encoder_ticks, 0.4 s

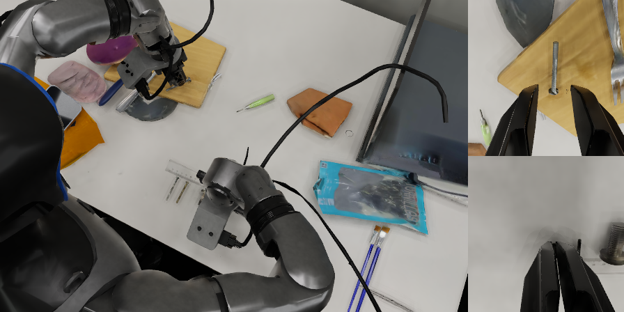R joints -63 -46 74 -6 -38 -35 69, 203 -85 12, 0 -1 -100, -19 98 -1, 3. L joints -106 35 -131 43 58 -53 15, 343 141 48, 12 -5 -99, 42 91 0, 26. Camera 68 -202 756, 28 21 -94, 60 -80 0
1326,1528,2891,1975,1619,1649,2829,3,841,2450,559,2541,2709,1443,2217,26

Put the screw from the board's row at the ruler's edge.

1326,1526,2890,1973,1619,1649,2829,0,859,2447,558,2548,2713,1454,2223,19
